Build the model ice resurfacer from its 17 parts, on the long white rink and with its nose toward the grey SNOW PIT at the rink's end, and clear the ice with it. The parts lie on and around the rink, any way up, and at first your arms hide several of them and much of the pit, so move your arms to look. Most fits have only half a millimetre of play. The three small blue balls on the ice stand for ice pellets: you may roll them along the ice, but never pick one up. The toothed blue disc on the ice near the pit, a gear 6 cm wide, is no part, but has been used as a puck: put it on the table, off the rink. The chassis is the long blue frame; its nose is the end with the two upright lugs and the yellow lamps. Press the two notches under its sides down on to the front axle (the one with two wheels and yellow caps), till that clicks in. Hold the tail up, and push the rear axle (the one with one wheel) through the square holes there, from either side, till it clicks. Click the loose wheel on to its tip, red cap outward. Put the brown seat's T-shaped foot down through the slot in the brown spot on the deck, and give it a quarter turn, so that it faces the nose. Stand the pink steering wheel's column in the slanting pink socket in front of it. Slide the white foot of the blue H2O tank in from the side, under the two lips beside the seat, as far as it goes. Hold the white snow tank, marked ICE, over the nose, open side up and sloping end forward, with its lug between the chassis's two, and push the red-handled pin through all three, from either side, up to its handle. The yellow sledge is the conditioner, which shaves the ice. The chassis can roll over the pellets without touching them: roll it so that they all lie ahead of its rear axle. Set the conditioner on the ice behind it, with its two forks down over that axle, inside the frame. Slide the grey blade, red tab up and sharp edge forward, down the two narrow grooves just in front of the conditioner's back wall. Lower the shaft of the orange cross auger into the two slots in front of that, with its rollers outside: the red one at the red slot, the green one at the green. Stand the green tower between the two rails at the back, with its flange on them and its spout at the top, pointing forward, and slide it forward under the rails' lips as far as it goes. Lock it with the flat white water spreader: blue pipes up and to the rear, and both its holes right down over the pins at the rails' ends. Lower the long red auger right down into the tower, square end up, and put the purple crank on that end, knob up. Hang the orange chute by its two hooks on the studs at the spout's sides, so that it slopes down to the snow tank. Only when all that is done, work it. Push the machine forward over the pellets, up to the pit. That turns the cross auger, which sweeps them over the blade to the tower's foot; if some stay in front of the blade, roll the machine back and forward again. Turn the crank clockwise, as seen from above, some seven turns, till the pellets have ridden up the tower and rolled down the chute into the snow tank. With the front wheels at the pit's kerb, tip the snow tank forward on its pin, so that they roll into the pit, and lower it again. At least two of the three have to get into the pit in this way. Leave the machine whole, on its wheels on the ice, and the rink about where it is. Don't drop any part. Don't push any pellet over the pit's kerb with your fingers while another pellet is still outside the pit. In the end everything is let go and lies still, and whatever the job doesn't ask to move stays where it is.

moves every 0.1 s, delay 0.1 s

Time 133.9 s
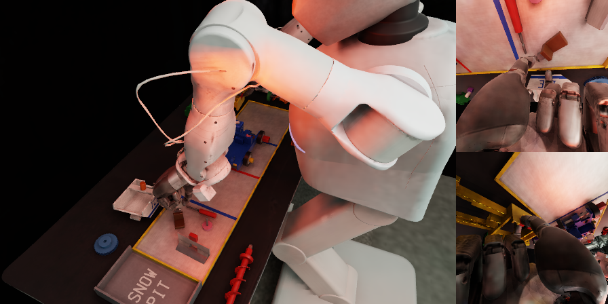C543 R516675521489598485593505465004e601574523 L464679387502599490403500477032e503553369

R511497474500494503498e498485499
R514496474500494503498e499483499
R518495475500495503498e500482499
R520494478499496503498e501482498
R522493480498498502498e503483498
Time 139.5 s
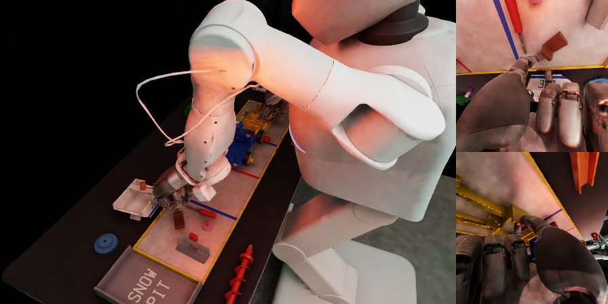C543 R541682490487598488589506454004e608572523 L464679387502599490403500477032e503553369

hold
R500500500500500499517
R500500500500499499517
R500500500500500500511
hold
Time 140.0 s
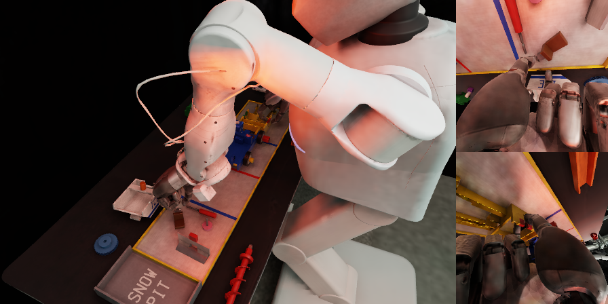C543 R541682490488598487589505455016e609572523 L464679387502599490403500477032e503553369

hold
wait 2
R502488501
R503476503
R501484503
R500496502
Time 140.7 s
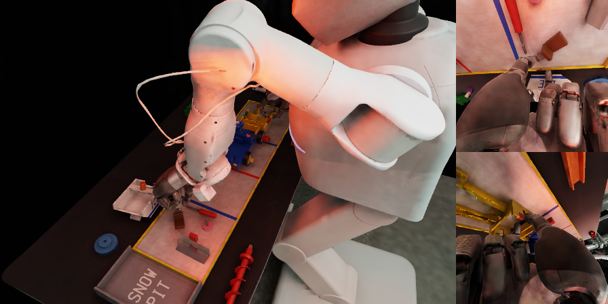C543 R542676491488598487589505454017e617572522 L464679387502599490403500477032e503553369

hold
hold
hold
L500506499
L500512499
L501514499
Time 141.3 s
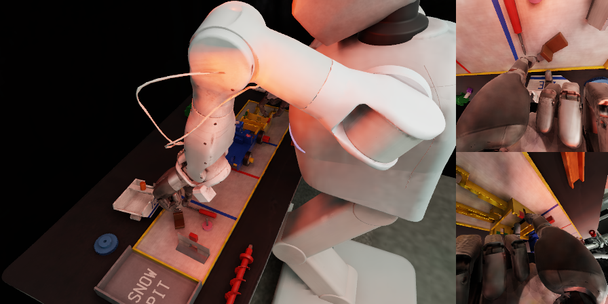C543 R542676491488598487589505454017e619572522 L464681387502599490403500477032e502555370

L501511499
L500511499
L500513499501499500500e499512509
L501509499e501508509
L500504500500500500489
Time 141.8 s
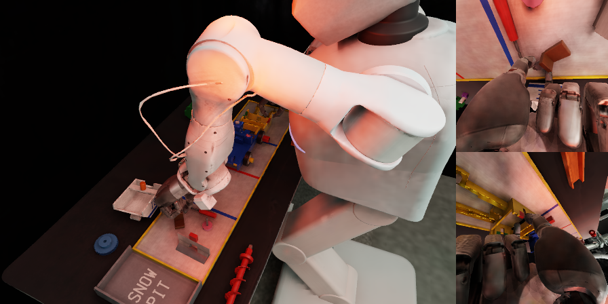C543 R542676491488598487589505454017e619572522 L464687386503600491403500476032e501560371

L500502500500500500489
L500502500500500500494
L500502500
L500501500500500500482
L500500500500500500482
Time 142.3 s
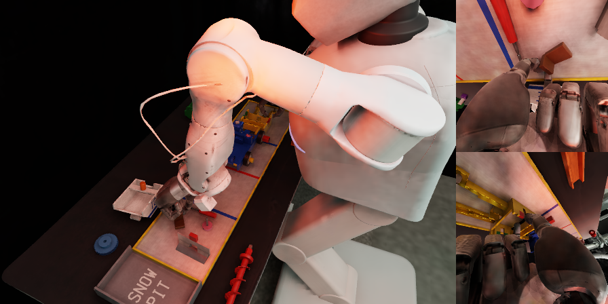C543 R542676491488598487589505454017e619572522 L464688386503600491403500476015e501560372

L500500500500500500487
L500500500500500500487
L500500500500500500487
L500485500
L500470500
L501462507
L504458513
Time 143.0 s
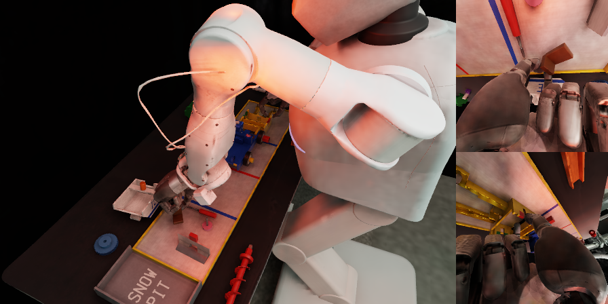C543 R542676491488598487589505454017e619572522 L465677387503600491403500476015e505551371

L504456514
L504456514
L505457514
L505456514
L504456514
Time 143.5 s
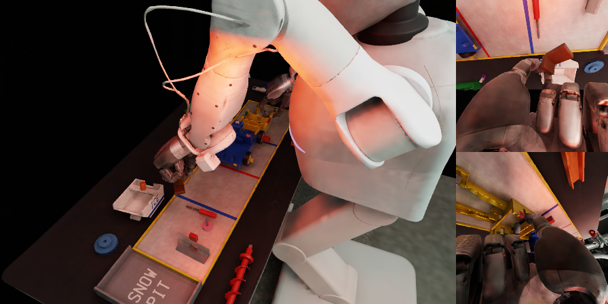C543 R542676491488598487589505454017e619572522 L467654395503600491403500476015e515533369

L504457515
L502475509
L501494501
hold
hold
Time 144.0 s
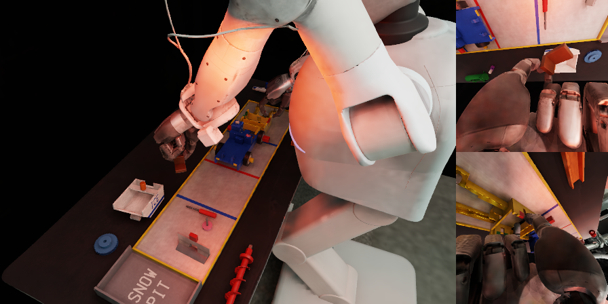C543 R542676491488598487589505454017e619572522 L469643398502600491403500476015e521525367

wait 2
L501502501e499501500
L507507503501499497490e496503500
L514514507503497493490e492506499
L522520510505495489490e488510498
L530524513506493485490e485514496
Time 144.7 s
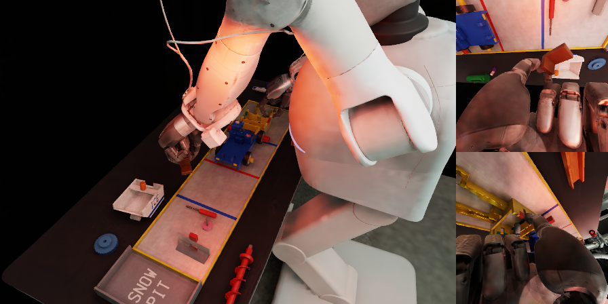C543 R542676491488598487589505454017e619572522 L475649401512599495405511472015e518529366

L537527515506491483490e482517496
L544529518507490480490e480521495
L550528522508489477490e478525494
L555525525508487474490e478528493
L559520527509485472490e478531492
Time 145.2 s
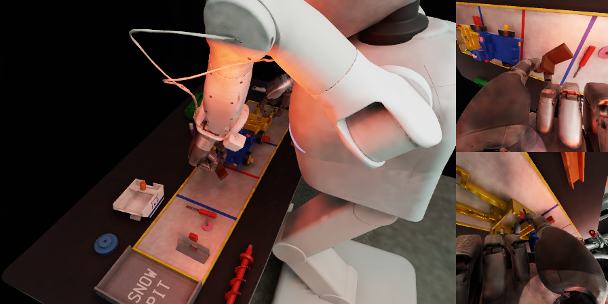C543 R542676491488598487589505454017e619572522 L500663412550585515425551458015e508540363

L561514529509483470490e479534490
L560507532509482468490e481537489
L558500534509481467490e483540487
L553492536509479466490e485542485
L544485537509478465490e488543484
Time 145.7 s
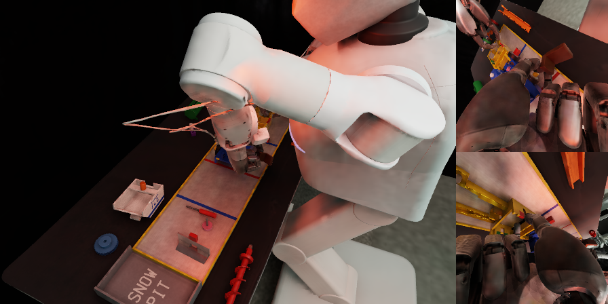C543 R542676491488598487589505454017e619572522 L529666428576545547479586453015e499558358

L534480536508477465490e491543483
L522476535508476465490e495543481
L509474533508474465490e498543480
L497476529506474465490e502542479
L485480524505474467490e505540479
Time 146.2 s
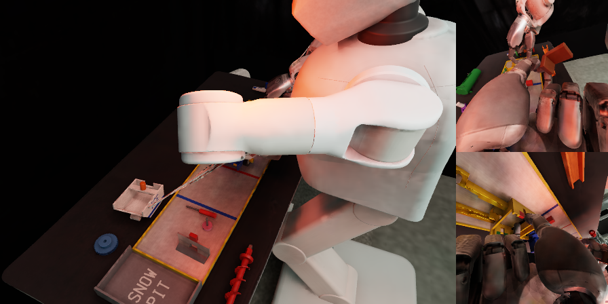C543 R542676491488598487589505454017e619572522 L541652449550482585562576479015e496583347

L475485518505473469490e508537478
L467491512504472470490e510534478
L461498506503473471490e512531478
L457504499502474474490e513528478
L456509492501475476490e514524479
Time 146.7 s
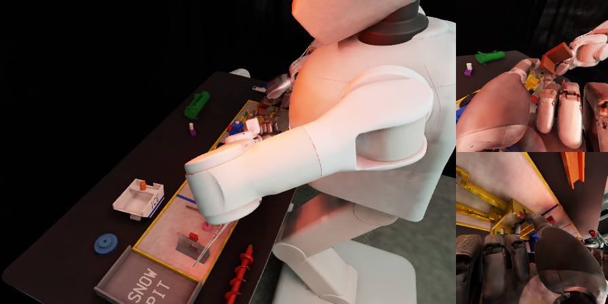C543 R542676491488598487589505454017e619572522 L522647455486465593592530525015e501601335

L457515487500476478490e514521480
L460518484500478481490e514518482
L465519482499480483490e513514484
L470520480499483485490e512511486
L474519481499486489490e510509488
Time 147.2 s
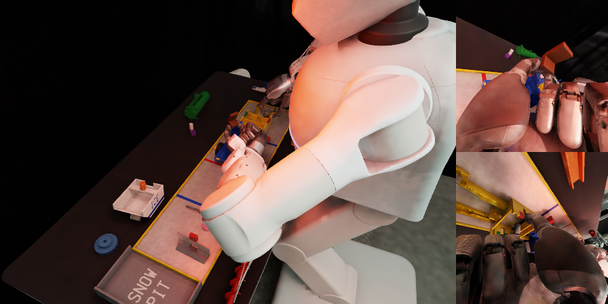C543 R542676491488598487589505454017e619572522 L502657446441478578580499560015e508610326

L480515484499488491490e508507491
L487511488499491493490e506504493
L493507493499496497490e503502496
L497502497e501501498
hold
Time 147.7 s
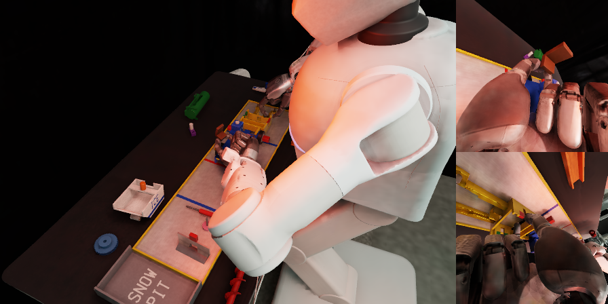C543 R542676491488598487589505454017e619572522 L495662441430486570571492570015e511612323

hold
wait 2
R488485494500500500506
R477470489500500500506
R473465488500500501508
R473465488500500500506
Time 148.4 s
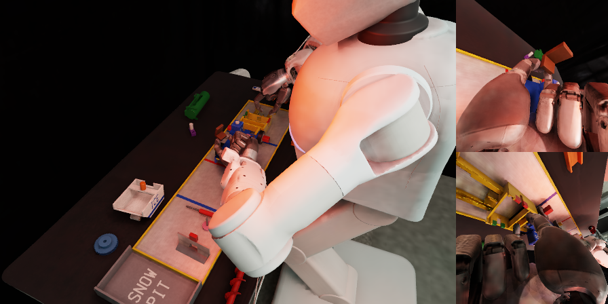C543 R536667488488598487589505454023e619571522 L495662441430486570571492570015e511612323

R473465488500500500508
R473465488500499501506
R473466488500499500508
R473466488501500500506
R473465487501500500508
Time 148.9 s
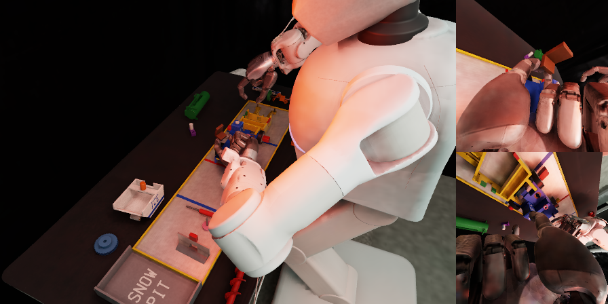C543 R520647480488598487589505454036e612564522 L495661441430486570571492570015e511612323

R473465487500500500506
R485481493
R497496498
hold
hold
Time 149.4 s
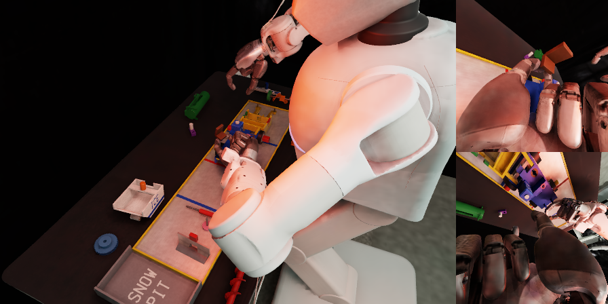C543 R513638477488598487589505454041e604559521 L495661441430486570571492570015e511612323

R497500498501497500500e497498500
R490498492505489501500e486494498
R481496483509479503500e472488496
R476496473512470503500e460484491
R475498463515464501500e451484486
R477502455516460499500e446485481
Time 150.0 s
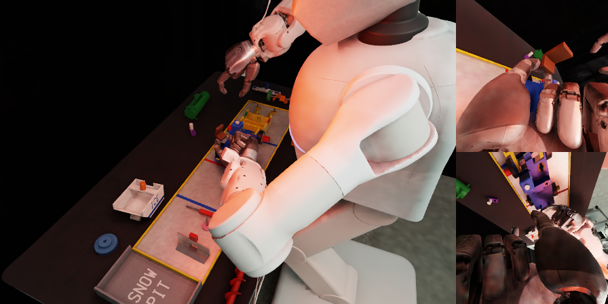C543 R503636466487599500599513498041e589554517 L495661441430486570571492570015e511612323

R483505451517458498500e445487475
R488507452517460497500e448491471
R493509455516465496500e453494469
R497509461514470496500e461497471
R499507470511477497500e471499476
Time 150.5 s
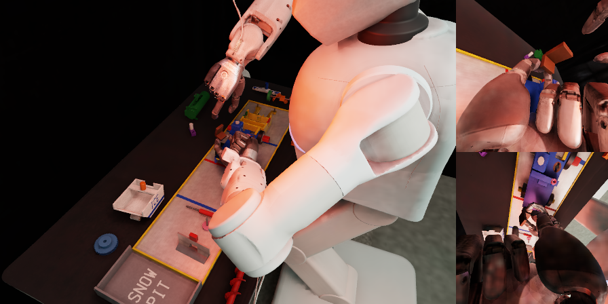C543 R497640442485597521576497565041e565549505 L495661441430486570571492570015e511612323

R500504482506487498500e483500485
R500501493502496499500e494500495
hold
hold
hold
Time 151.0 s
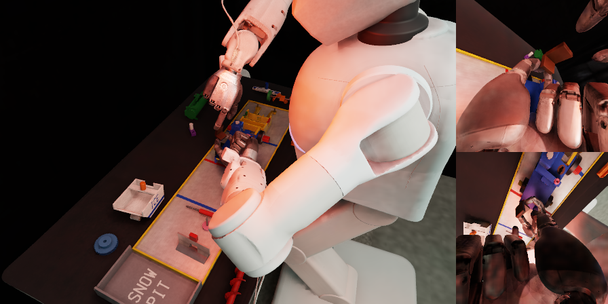C543 R497641438485596525568492573041e558549499 L495661441430486570571492570015e511612323

hold
R499503501
R498506501
R498507501
R498506502
R498506502
R499505501
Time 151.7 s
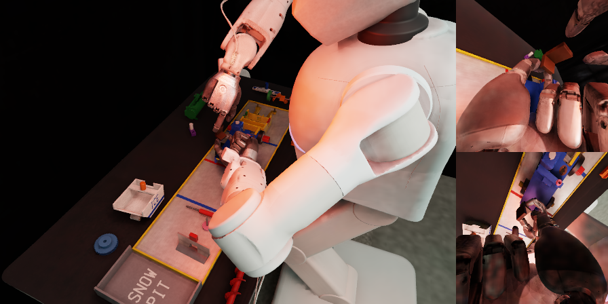C543 R496644438485596524568492572041e558550499 L495661441430486570571492570015e511612323

R499504501
R499504501
R499504501
R499503500
R499502500
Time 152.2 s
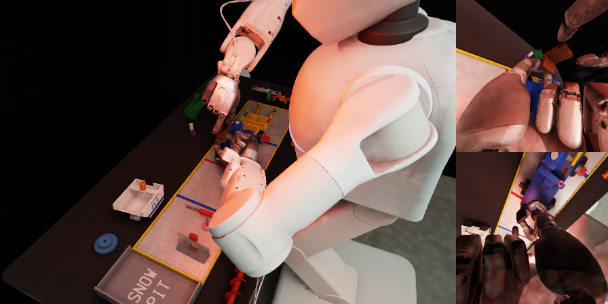C543 R496646439485596524568492572041e557552499 L495661441430486570571492570015e511612323

R499503501
R499504501
R499504501
R499503501
R499503501
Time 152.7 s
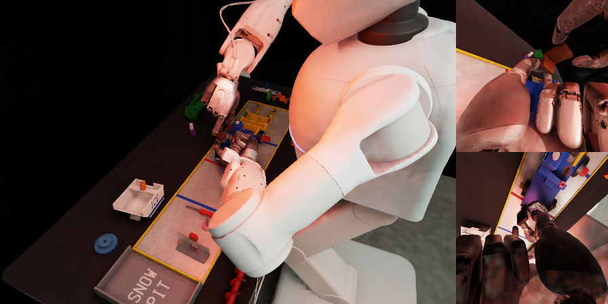C543 R495648439485596524568492572041e556553499 L495661441430486570571492570015e511612323

R499504501
R499504501
R499502501
R499501500500500500460
R500501500500500500460
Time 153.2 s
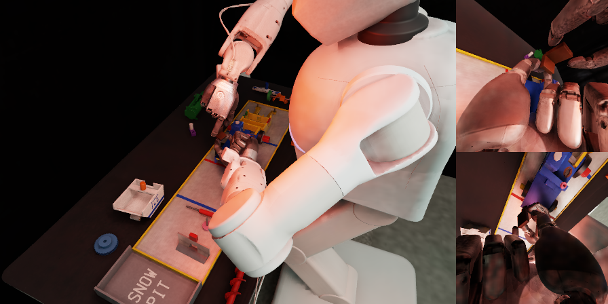C543 R495649439485596524569492572026e556553499 L495661441430486570571492570015e511612323

R500500500500500500476
R500500500500500500476
R500500500500500500476
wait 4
L500500500500500500519
L500500500500500500519
L500500500500500500515
hold
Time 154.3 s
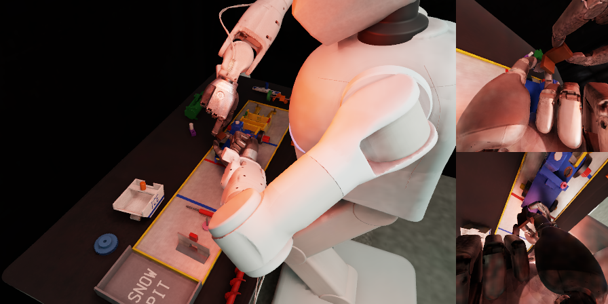C543 R494649439485596524569492572026e556553498 L495662441430486570571492570029e511612322

hold
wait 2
L504501496
L508502492
L509503490
L509502490
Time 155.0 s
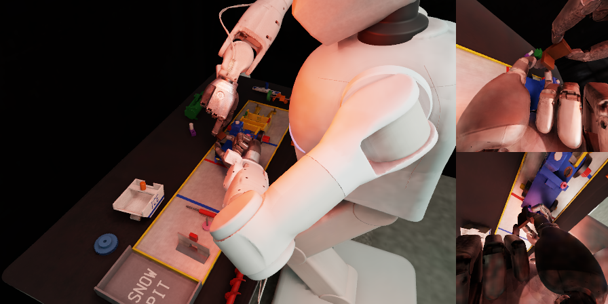C543 R494649439485596524569492572026e556553498 L498662438430486570571492570029e512612320

L508501491
L506501494
L508486486500499500489
L511470476500500500489
L505481484
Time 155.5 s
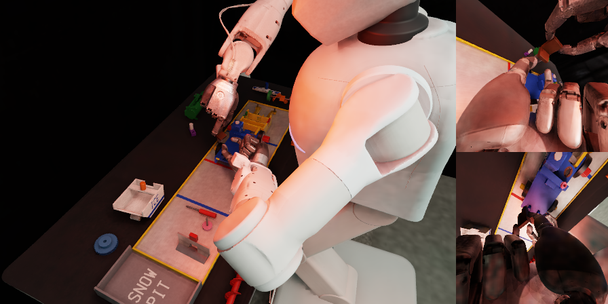C543 R494649439485596524569492572026e556553498 L503656431430486570571492570020e514610315

L499497496e505500493
L500500500e504504498
hold
hold
hold
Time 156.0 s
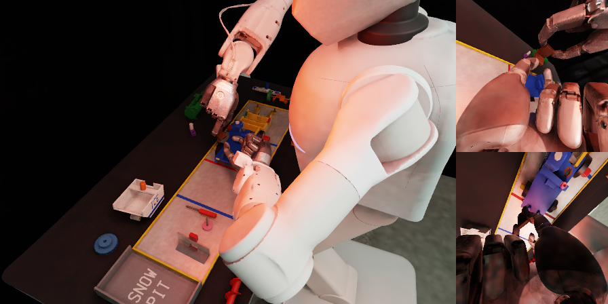C543 R494649439485596524569492572026e556553498 L503655430430486570571492570020e517606309

L497503495498499499500e502498496
L489510480493499498500e506490486
L482517461488500495500e512479474
L478519446484499493500e519471466
L479516437482498491500e526468464
L483512433483497490500e531467465
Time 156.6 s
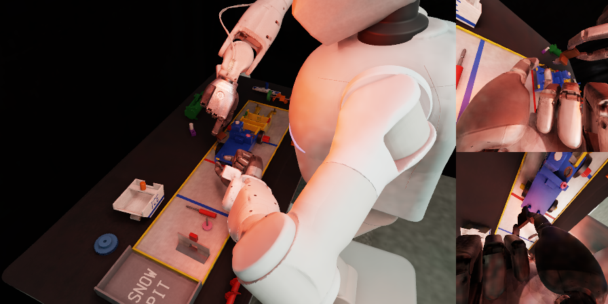C543 R494649439485596524569492572026e556553498 L496662411429507570570500571020e522598300

L489507438486497491500e531470471
L494503450490497492500e527477479
L498501470494498495500e517486488
L500500489e506495496
L500500498
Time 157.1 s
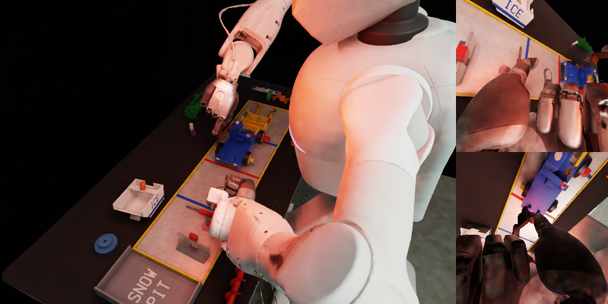C543 R494649439485596524569492572026e555553498 L492665387429530564568505574020e535586288

hold
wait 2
L500504496499501499500e500500500
L499515486497504495500e499500501
L498526475494506491500e497501501
L498529468493506489500e497501502
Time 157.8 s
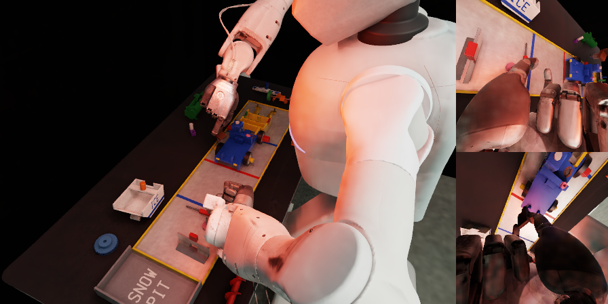C543 R494649439485596524569492572026e555553498 L492670382433536565571504571020e535586288

L500525469493505489500e497500502
L500515479495503493500e498500501
L499505492e499500500
hold
hold
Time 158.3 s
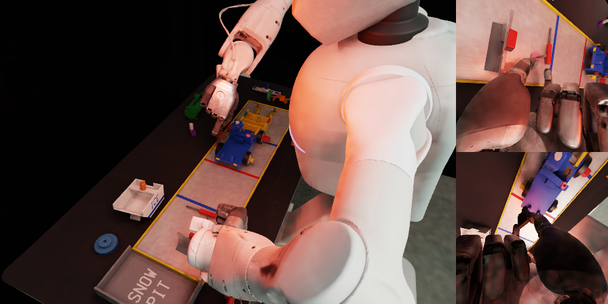C543 R494649439485596524569492572026e556553499 L492679371442549565575500566020e534586288

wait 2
R503500503501499500490e502497500
R510498512501494499490e507489502
R519495522500489497490e515479504
R528493531500487496490e521474505
R535491535500485495490e526472506
